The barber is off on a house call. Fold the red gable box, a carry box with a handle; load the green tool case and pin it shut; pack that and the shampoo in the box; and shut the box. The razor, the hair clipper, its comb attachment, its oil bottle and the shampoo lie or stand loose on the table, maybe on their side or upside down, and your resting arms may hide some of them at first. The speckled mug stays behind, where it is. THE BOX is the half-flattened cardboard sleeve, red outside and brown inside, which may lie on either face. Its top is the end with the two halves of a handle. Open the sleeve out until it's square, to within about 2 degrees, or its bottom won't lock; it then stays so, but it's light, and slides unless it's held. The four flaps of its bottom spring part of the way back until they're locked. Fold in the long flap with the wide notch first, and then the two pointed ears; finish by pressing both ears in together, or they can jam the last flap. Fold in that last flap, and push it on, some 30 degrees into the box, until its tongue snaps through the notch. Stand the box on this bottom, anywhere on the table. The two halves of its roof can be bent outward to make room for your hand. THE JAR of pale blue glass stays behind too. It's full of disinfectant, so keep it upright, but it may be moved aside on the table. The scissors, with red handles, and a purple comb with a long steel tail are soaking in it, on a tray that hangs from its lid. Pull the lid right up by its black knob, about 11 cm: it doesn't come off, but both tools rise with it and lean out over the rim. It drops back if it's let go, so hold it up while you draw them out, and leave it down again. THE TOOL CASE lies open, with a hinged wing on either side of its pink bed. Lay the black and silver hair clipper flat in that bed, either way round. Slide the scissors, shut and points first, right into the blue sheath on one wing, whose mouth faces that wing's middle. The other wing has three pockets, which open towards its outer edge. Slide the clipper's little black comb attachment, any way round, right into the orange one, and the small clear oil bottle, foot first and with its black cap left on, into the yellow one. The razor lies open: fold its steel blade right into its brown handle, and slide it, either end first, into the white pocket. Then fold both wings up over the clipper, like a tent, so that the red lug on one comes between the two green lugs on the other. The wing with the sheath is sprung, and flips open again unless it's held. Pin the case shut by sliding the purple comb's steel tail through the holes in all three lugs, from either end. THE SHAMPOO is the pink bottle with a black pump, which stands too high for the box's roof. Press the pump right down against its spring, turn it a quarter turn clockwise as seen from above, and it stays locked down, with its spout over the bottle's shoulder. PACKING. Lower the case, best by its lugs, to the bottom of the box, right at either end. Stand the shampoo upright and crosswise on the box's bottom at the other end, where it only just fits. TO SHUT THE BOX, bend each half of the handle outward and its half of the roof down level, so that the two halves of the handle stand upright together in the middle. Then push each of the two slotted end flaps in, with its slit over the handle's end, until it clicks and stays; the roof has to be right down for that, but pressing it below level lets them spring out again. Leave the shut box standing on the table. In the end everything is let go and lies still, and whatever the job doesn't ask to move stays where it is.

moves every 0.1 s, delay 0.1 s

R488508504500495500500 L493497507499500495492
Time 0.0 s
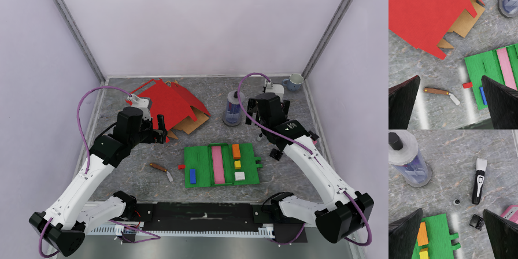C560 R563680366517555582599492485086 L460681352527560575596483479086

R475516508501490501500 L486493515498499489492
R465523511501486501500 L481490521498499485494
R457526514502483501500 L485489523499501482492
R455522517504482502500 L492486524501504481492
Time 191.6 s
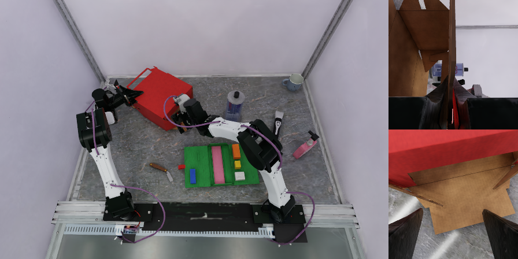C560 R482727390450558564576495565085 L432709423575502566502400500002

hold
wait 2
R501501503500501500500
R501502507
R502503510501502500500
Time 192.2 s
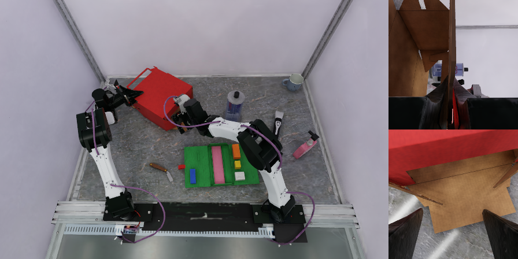C560 R482727391450559564576495564085 L432709423575502566502400500002

R502504511501503500500
R502504511501503500500
R501502512501503500500
R500500513501503501500
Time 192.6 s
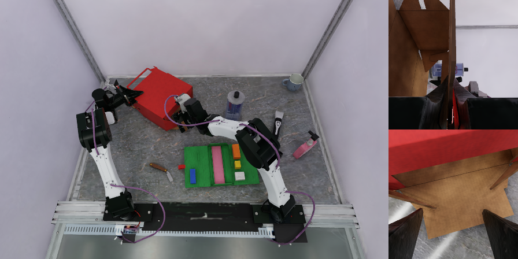C560 R483729394452559565578494563085 L432709423575502566502400500002

R501500513501504501500
R502501512500503501500
R503502511500503501500
R503501511500503501500
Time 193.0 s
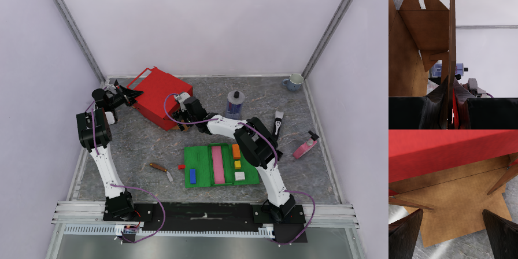C560 R483731396453559565578494562085 L432709423575502566502400500002

R502501510500503502500
R500500510
R499500509
R499500509
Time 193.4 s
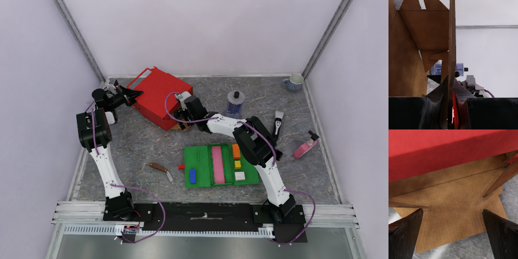C560 R484732399454560566579494561085 L432709423575502566502400500002

R499500509
R499499507
R498497505
R498496503
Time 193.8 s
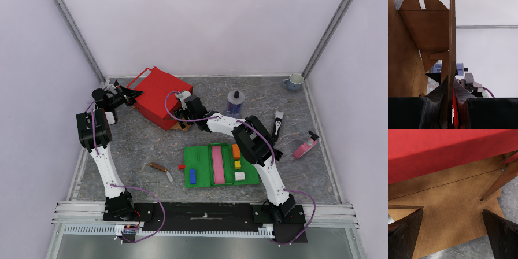C560 R484733400455560566580494560085 L432709423575502566502400500002

R497496503
R497496503
R497496503
R497496502
R498496502
R498496502
R498496502
R498496502
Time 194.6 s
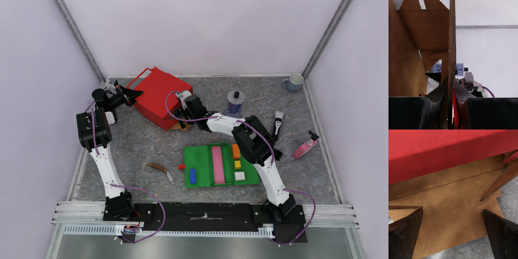C560 R484733400455560566580495560085 L432709423575502566502400500002

R498496502
R498496502
R498496502
R498496501
R498497501
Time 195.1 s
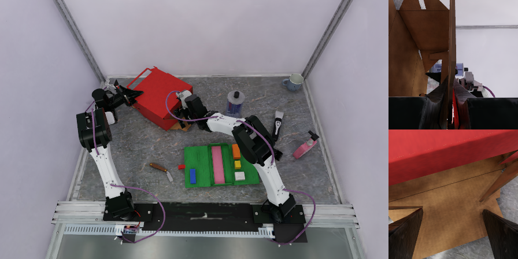C560 R484733401454559566580495560085 L432709423575502566502400500002

R499498500
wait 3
R499500500
R498501500500499500500
R497501500
R497502500500498500500
R497504499
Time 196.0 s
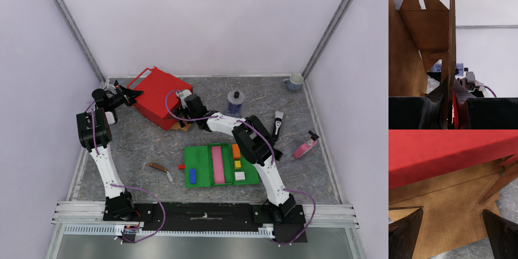C560 R483731402453558567580496560085 L432709423575502566502400500002

R497507499
R498508498
R498508498
R499507497
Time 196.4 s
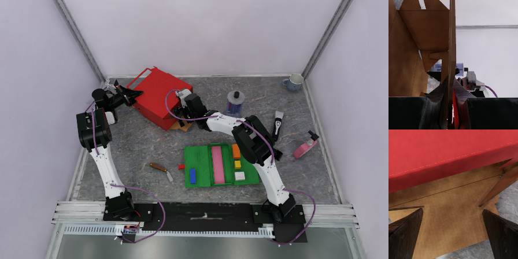C560 R483731402453557567580496560085 L432709423575502566502400500002

R499508497
R498508498499497499500
R498508498498496499500
R497507498498495499500
R497507498498495499500
R498507497498495498500
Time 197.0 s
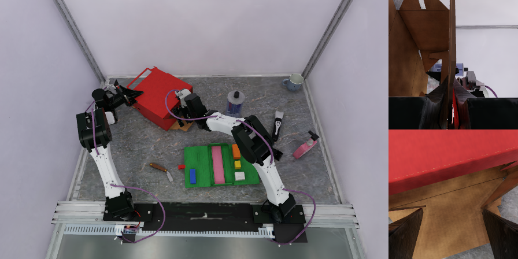C560 R482731402451557566579497562085 L432709423575502566502400500002

R499507497498495498500
R499508497498495498500
R500508497498495498500
R500508497498494498500
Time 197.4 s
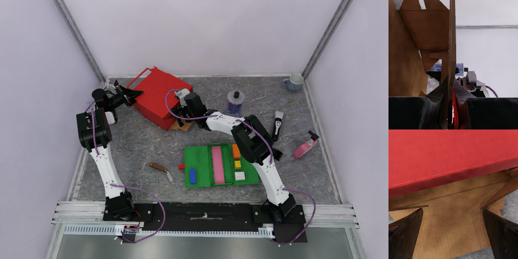C560 R480731402448556564577498564085 L432709423575502566502400500002

R500508497498493498500
R500509497498492497500
R501509497498491497500
R502509497498491497500
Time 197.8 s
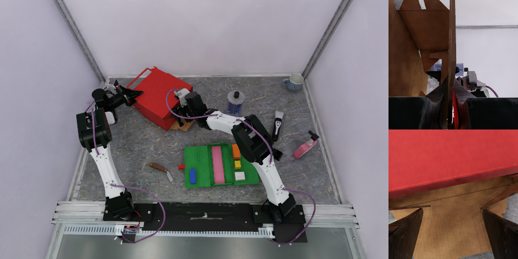C560 R479731402444556561573499568085 L432709423575502566502400500002

R503509496498490497500
R503509496498489496500
R502509495498488496500
R502510494498488496500
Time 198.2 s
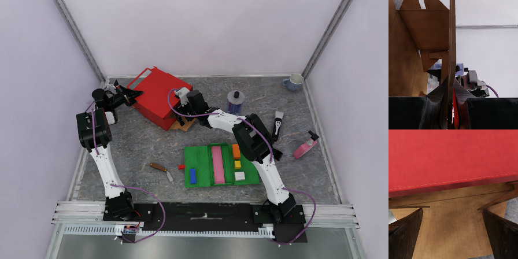C560 R479731403440555557568499573085 L432709423575502566502400500002

R502510493498487496500
R502510493497490496500
R503511492497492496500
R503512492497495496500
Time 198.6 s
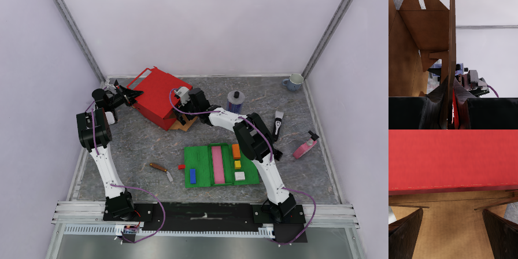C560 R479730404435555553562498578085 L432709423575502566502400500002

R503512492497496496500
R503512492497497496500
R503512492497497496500
R503512492496497497500
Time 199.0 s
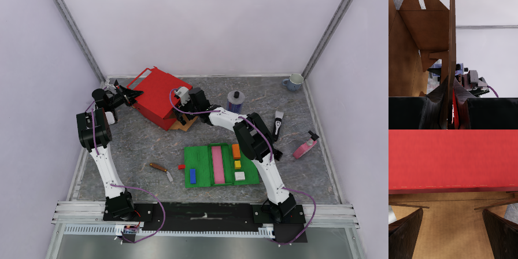C560 R479730403435556552561497579085 L432709423575502566502400500002

R503510493497498497500
R502508495497499498500
R502504498
R501502499
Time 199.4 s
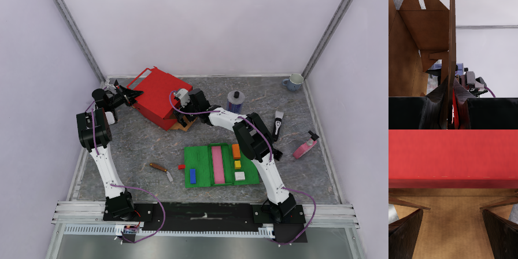C560 R480733402435559549559498581085 L432709423575502566502400500002

hold
R500498501
R500498501
R500498502
R500498501
hold
R500498501
R500498501
R500498501
R500498502
R500498501
hold
R500499501
R500498501
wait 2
R500495502501501501500
R500492502502501501500
R500488503
R500485503503500502500
R499482503503500502500
R499478504504500503500
R500475505504501503500
R499472505505500503500
R499469505505501504500
R499465506506501504500
R499462506506501505500
R499459507507500505500
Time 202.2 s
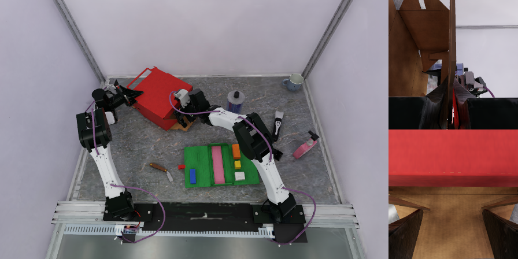C560 R480733401435559548559498581085 L432709423575502566502400500002

R499457507507500505500
R499458506507500505500
R503458501506500504500
R506459496505499503500
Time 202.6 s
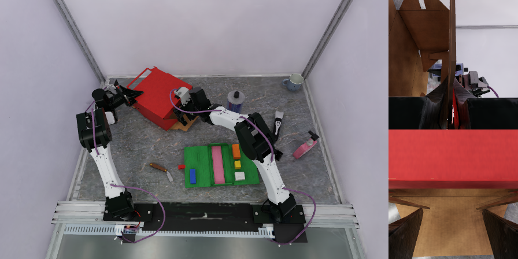C560 R480729402435557550559497580085 L432709423575502566502400500002

R513459489503499502500
R519465481500499501500
R524476474497498499500
R525484471496497498500
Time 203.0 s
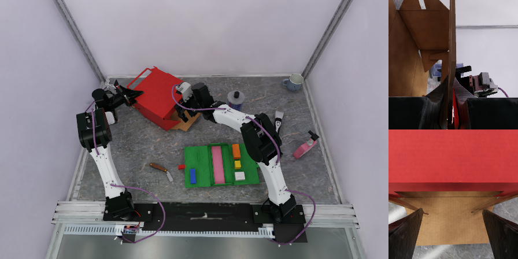C560 R483718401434553553560496580085 L432709423575502566502400500002

R527492467497497499489
R529497463498497500489
R531500462501497502478
R528497466504497505485
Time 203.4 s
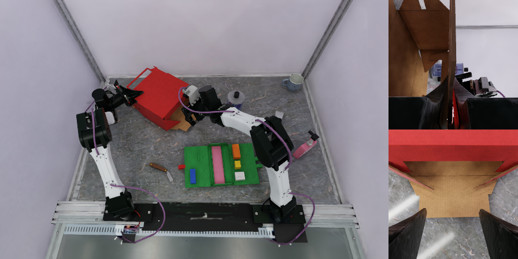C560 R492719391435558550560499580071 L432709423575502566502400500002

R518491478506497506489
R511493486507497507493
R505496490508497508494
R503505491507497506495
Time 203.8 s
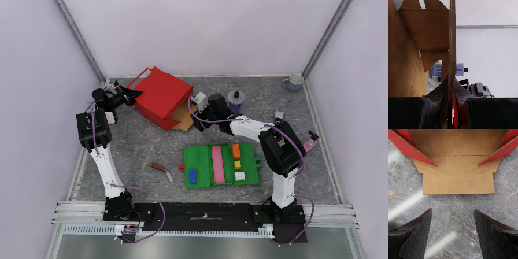C560 R498721385433554551560499580056 L432709423575502566502400500002

R501508493505497505500
R497503498505497505500
R496501500504497504500
R498508497502497503500
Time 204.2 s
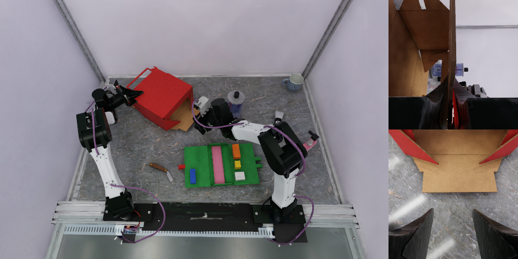C560 R498721385431548553560498580055 L432709423575502566502400500002

R500515495
R501520494
R501524493
R501523493498498500500
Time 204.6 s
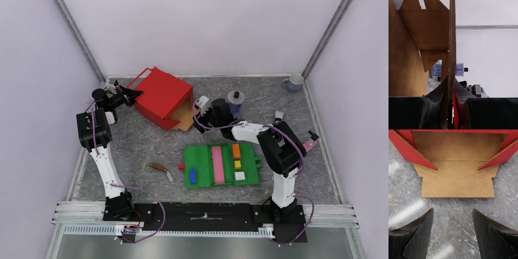C560 R498722386430546554560497580055 L432709423575502566502400500002

R501520492
R501516492
R501513492
R501512492
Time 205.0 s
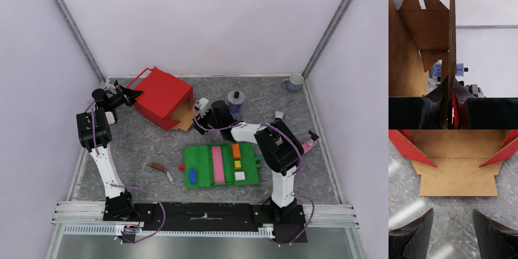C560 R497724386429546554560497580055 L432709423575502566502400500002

R502512492
R502513491
R502512492
R501509495
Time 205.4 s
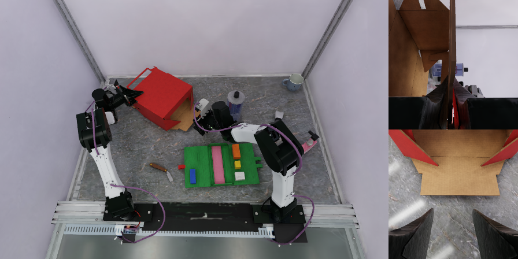C560 R498727384429547553559498581055 L432709423575502566502400500002

R500503498
hold
R500498501
hold
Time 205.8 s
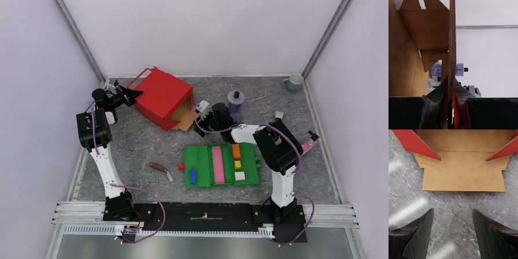C560 R498728384428547552558499581055 L432709423575502566502400500002

hold
R499504501501500501500
R498510502
R497515503502500502500
R496520503
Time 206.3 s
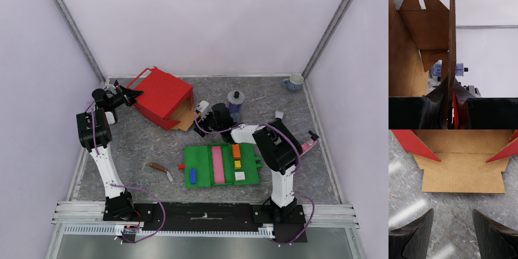C560 R497729384428546552558498582055 L432709423575502566502400500002

R496518503
R495513504502500502500
R494507504502500503500
R493504504502500503500
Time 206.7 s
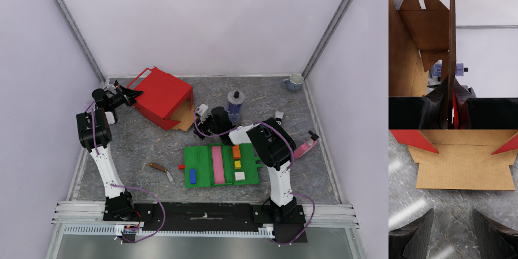C560 R497735385428545552558498582055 L432709423575502566502400500002

R492503504502500502500
R493501503
R492500504
R491499506501500502500
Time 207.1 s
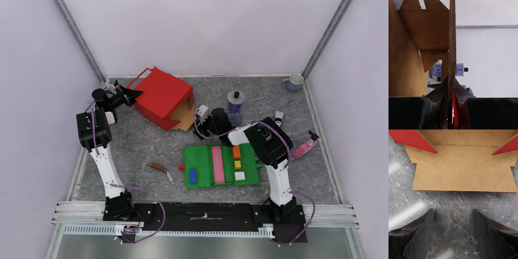C560 R496737386427544553558498582055 L432709423575502566502400500002

R491499507
R492499506
R494499504
R495499503
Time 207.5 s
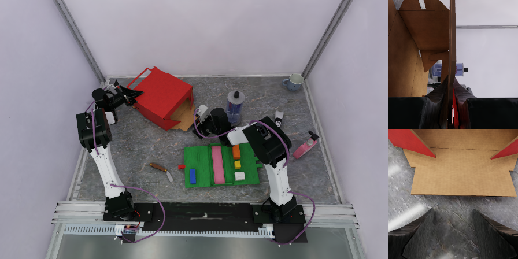C560 R495737387427542553558497582055 L432709423575502566502400500002

R495499503
R495499503
R496499502
R497499500
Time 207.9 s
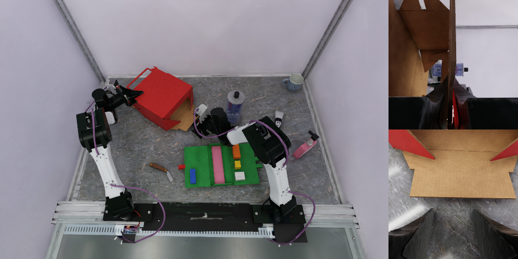C560 R495737388427542554558497581055 L432709423575502566502400500002

R498499499
R498499499
hold
hold
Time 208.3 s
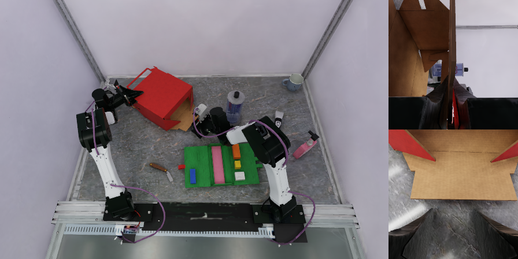C560 R494737388426542553558498582055 L432709423575502566502400500002

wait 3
R499499502501501501500
R497499503
R495499504502500503500
R494499505503500503500
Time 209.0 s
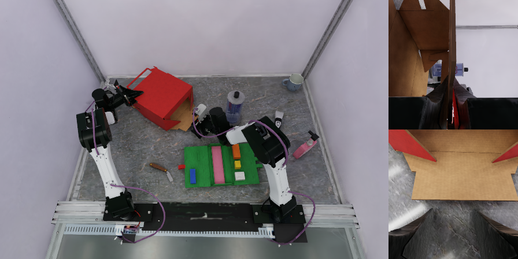C560 R494737388427542553558498581055 L432709423575502566502400500002

R495499505503500503500
R496499503502500503500
R494498505503500504500
R491497506504500505500
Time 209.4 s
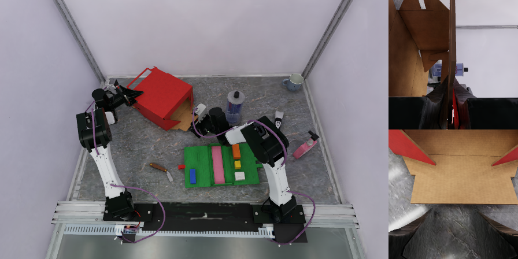C560 R493737389426540554558498581055 L432709423575502566502400500002

R489491506504500505500
R489486505503499504500
R489480504502499503500
R489475506503499503500
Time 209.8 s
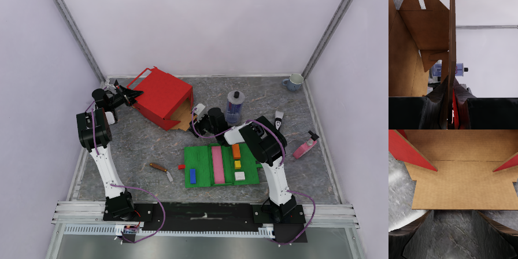C560 R490736389425538554558499581055 L432709423575502566502400500002

R488471507503500503500
R488468507504500504500
R487466509505500505500
R486464511505500505500
